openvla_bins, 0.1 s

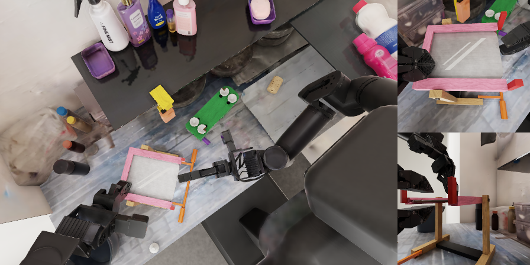R -56 154 768, -97 22 -8, -3 22 97, 26. L -234 170 740, 8 -20 98, -19 96 22, 0. Camera 950, 0 -22 -98

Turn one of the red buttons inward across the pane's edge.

129 128 127 128 128 128 0 128 128 128 128 128 128 0
